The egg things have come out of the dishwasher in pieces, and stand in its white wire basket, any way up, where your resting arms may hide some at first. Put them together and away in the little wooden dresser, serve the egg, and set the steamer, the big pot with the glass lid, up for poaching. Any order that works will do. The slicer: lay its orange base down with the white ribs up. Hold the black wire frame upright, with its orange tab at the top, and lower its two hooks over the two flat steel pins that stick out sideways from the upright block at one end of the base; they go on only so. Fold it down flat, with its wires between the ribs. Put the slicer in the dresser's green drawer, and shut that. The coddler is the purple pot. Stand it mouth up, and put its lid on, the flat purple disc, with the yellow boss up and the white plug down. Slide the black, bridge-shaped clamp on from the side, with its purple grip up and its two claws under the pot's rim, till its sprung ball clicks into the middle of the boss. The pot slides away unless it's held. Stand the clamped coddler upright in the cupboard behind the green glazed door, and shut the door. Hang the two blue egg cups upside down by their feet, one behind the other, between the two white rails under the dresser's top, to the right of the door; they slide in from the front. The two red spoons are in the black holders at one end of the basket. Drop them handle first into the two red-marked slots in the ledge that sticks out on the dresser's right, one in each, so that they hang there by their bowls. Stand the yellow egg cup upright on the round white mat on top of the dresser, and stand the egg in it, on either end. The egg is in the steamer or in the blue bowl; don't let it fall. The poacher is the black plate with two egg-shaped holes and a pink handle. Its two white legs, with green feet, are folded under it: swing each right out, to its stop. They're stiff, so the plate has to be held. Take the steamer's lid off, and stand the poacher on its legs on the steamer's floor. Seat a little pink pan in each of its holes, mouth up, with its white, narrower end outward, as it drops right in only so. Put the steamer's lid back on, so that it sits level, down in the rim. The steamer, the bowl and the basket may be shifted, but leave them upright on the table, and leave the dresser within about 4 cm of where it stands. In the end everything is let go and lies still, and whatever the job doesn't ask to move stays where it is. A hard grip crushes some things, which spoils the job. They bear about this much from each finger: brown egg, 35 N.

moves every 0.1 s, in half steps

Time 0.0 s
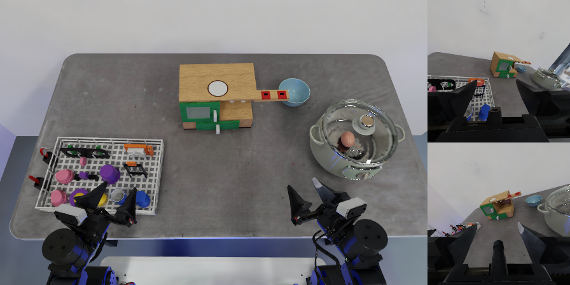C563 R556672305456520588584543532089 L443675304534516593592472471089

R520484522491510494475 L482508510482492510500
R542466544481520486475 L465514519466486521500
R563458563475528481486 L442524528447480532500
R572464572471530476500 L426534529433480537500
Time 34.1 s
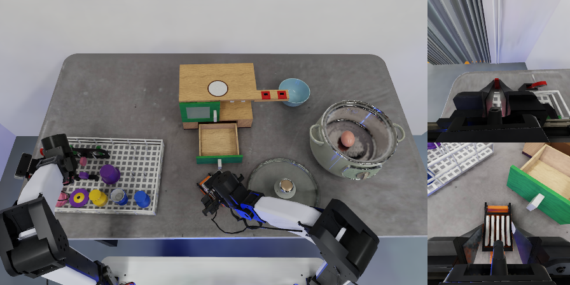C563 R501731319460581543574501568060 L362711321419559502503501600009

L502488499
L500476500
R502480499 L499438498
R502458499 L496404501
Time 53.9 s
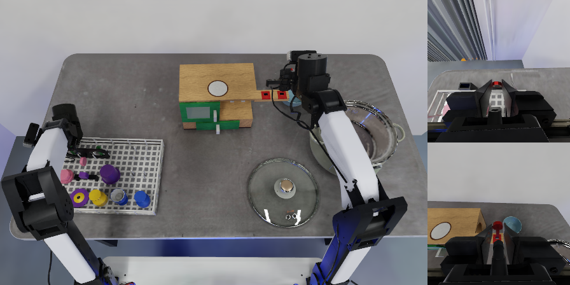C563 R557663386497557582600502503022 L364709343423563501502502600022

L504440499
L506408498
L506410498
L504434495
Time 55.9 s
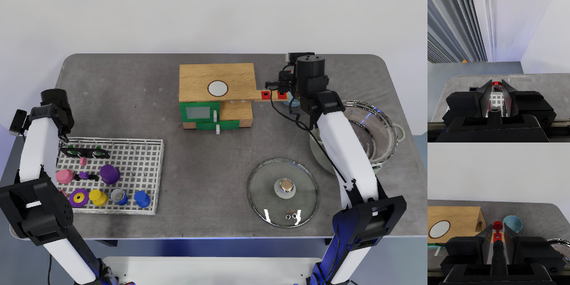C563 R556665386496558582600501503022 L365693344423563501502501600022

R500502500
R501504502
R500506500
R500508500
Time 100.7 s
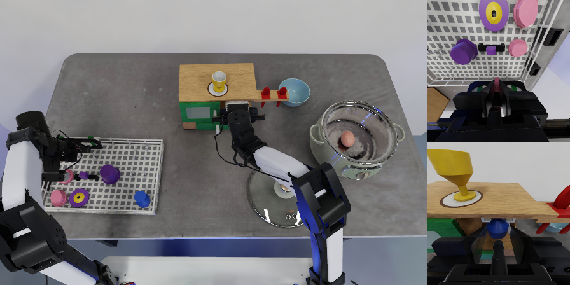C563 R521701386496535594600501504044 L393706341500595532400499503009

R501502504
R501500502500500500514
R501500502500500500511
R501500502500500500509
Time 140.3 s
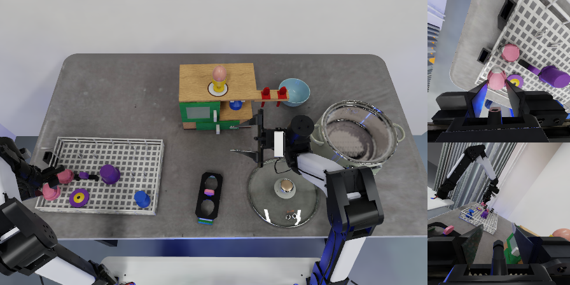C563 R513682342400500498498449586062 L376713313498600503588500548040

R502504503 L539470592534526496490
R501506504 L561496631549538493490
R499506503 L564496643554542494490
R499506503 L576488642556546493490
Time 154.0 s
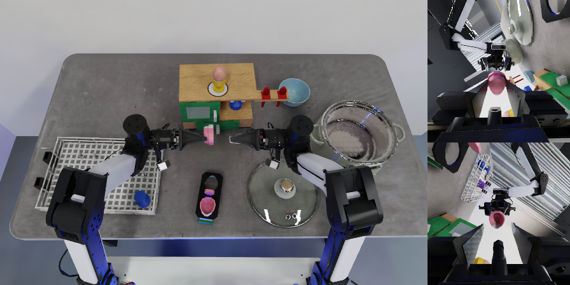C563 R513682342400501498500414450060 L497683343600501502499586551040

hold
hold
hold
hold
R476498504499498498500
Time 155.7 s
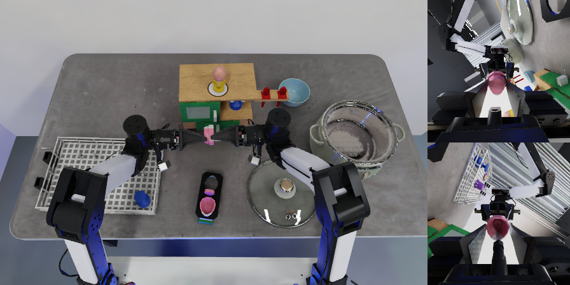C563 R499682343400502494501413451049 L498683343600500502499586552040

hold
hold
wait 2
L502500499500500500516
L502500499500500500516
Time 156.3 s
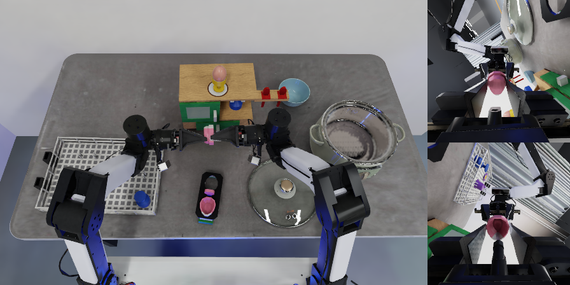C563 R499682343400502495501413451049 L498683342600500501499586552047

L502500499500500500514
hold
L498500504
L498500504
L498500504
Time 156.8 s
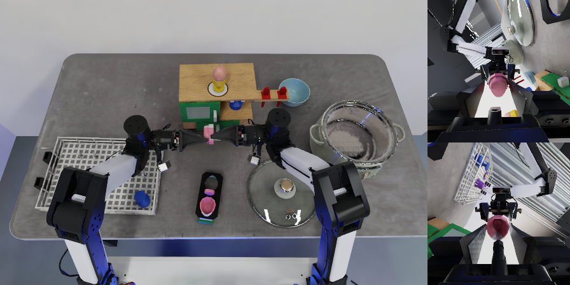C563 R499682344400502496500413451049 L498683342600500500499586552054

L469500504
L438500501
R479506519488508494490 L436490510478492500500
R460514540474518487490 L453480516458484500500
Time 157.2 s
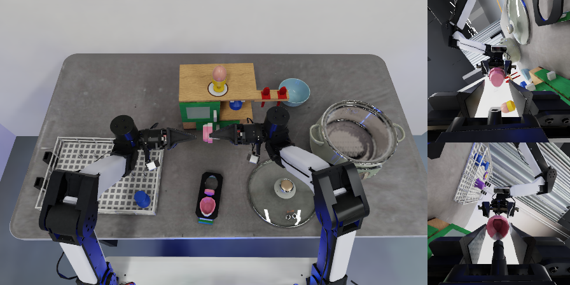C563 R497682345400504497498411454049 L488682344600501505497589546054

R440538554459530475490 L472474526436474498500
R433560558449536465490 L481476535421464498500
R440576544448536453490 L484482533415460496500
R449588525450534445490 L484484526413460494500
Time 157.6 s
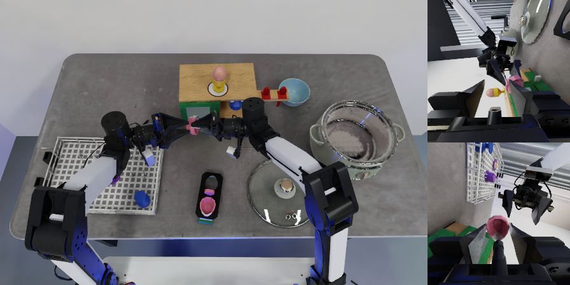C563 R485690355405527514471406484049 L484677349596506526494600501055

R465596495452528438490 L482490520417460492500
R486596483458528432490 L474498518414456491500
R509588460465522425490 L470502509417454489500
R526582446467516421490 L466504504420452490500
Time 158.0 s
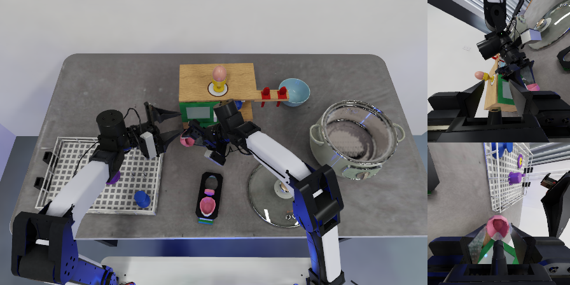C563 R481705351428567516434426512049 L479675352586519546506587452055

R545566425472508417490 L462510494423450487500
R565556414476502412490 L458514488425450486500
R585530408480496412490 L454514479429448486500
R597512404483490412490 L449518472430444487500
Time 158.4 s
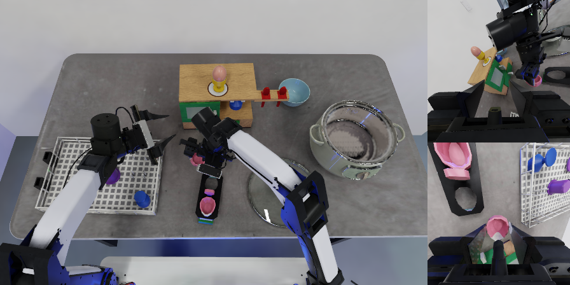C563 R491712337472596506406471520049 L470677349571538560533557425055

R584498425487490431490 L446516464435442487500
R566494447489490449490 L443518456439440486500
R538498474493492473490 L440516449443438488500
R523502487495496486490 L437518444446436489500
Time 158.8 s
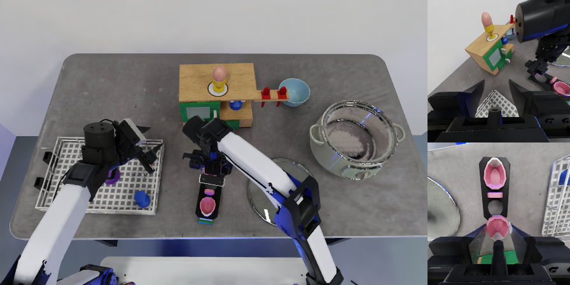C563 R500711328498600501401498517049 L459680340549557565565525429055

R510502493498498494490 L433518434450436491500
R507502495 L431516428455434492500
R507502495 L428512421459432494500
R504502495 L426510417462432494500
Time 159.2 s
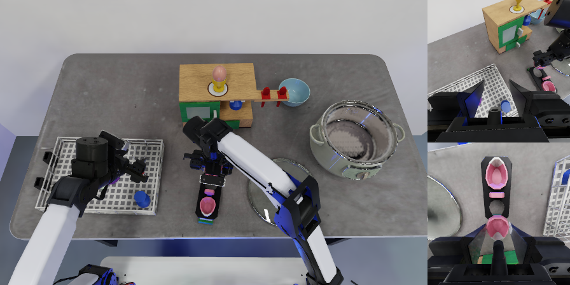C563 R500711328500600501401499517049 L446683326525574562591505458055

R504502495 L436508425472440498500
R503502498 L447504437480450499500
L471500464490472500500
L488498486497488499500
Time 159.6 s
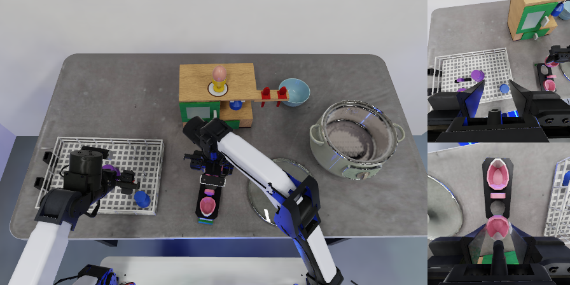C563 R501711328500600501401500516049 L438685316509582557599501483055

L498494501
L501494504
L502494503
L502494503
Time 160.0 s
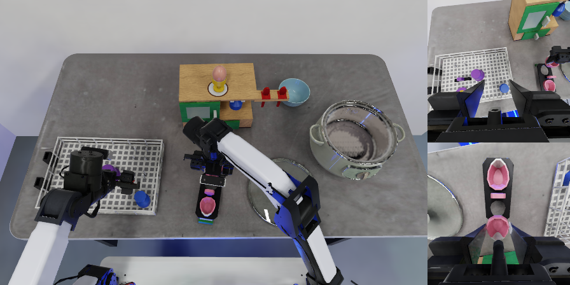C563 R501711328500600501401500516049 L438685316509582557599501484055

L499494503
L499496503
hold
hold
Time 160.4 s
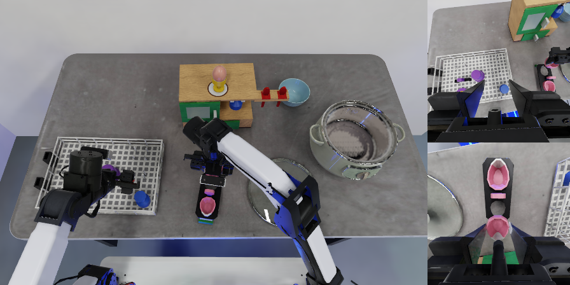C563 R501711328500600501401500516049 L438684316509581558599501484055

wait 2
R498508482 L512528496478504503500
R493518466 L523558491453508506500
R488518465 L533588475430510512500
R486514473503504505490 L539598458418512515500
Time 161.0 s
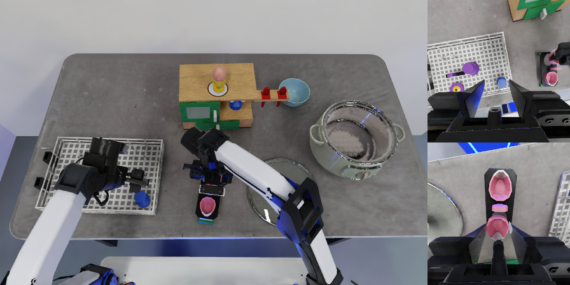C563 R500715322502600499401502515049 L443695315506595530598501478055

R490516490503504505490 L531578457431508516500
R493516500503504505490 L519554460449506514500
R493516505 L507522475473502507500
R495514503 L503510486487500502500
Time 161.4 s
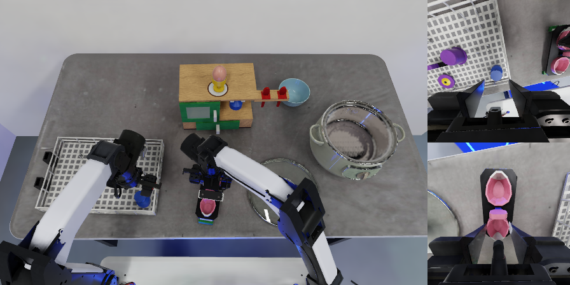C563 R500720320501600500401501516049 L446704311500600504597501474055

R497512502 L500502490
R497510502 L502502492
R495502503 L502502492
R495500503 L502504492
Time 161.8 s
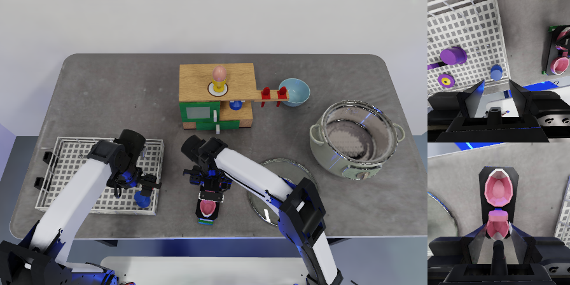C563 R500721320501600500401501516049 L446704310500600503597501474055

R497500502499500503514 L500504493
R497500502499500503513 L501502494
R497500502499502503511
hold
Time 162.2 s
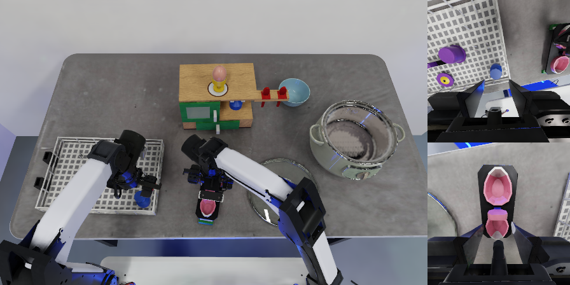C563 R500721321500600501401500516060 L446704310500600502597500475055

hold
hold
R500466500
R500434500500502500500
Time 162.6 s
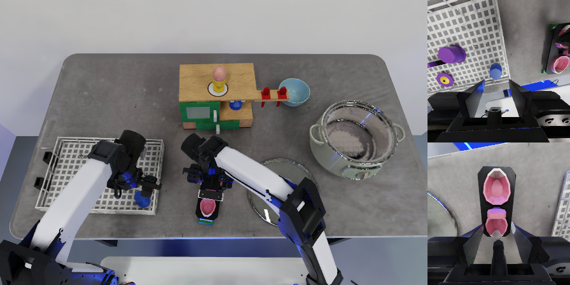C563 R499718321499600501401499517060 L446704310500600502597500475055

R503428493499526506500
R508442487498548511500
R506462484497570517463
R505474487495584521463
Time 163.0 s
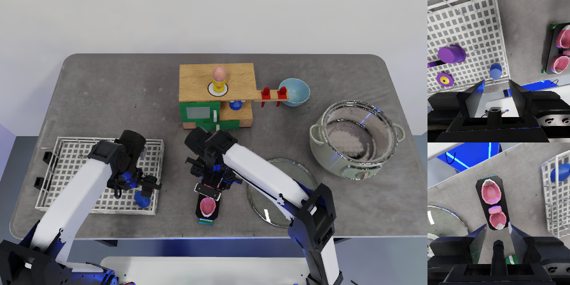C563 R500709319493600500412494546038 L446704310500600502597500475055

R503480486493590525476
R501478487491592526494
R500478486489590527500
R500478486488590528500
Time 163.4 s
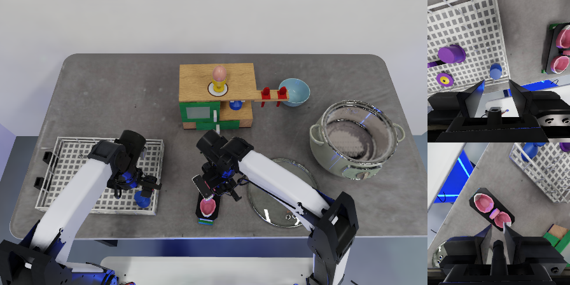C563 R502707316480598501451489586023 L446704310500600502597500475055

R500478486483588529500
R500478486482586530500
R500482486480578528500
R498482487481570525500
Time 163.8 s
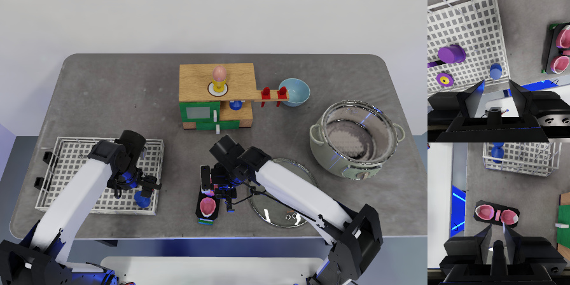C563 R504705312467594503501497600023 L446704310500600502597500475055

R495484496490544517500
R493488505497520509500
R495490506501506504500
R496492505
